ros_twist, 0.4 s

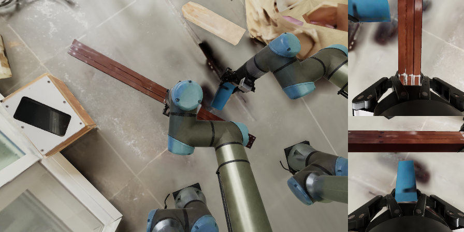R 471 -10 44, -24 24 -94, 72 70 0, 64. L 495 262 68, 0 0 -100, -71 71 0, 60. Camera 501 367 796, -10 -13 -99, -30 -94 16

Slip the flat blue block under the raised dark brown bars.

right_twist: {linear: {x: 0.003, y: 0.007, z: -0.026}, angular: {x: 0.00, y: 0.00, z: 0.00}}
right_gripper: {position: 0.024}
left_twist: {linear: {x: 0.000, y: 0.000, z: 0.000}, angular: {x: 0.00, y: 0.00, z: 0.00}}
left_gripper: {position: 0.021}
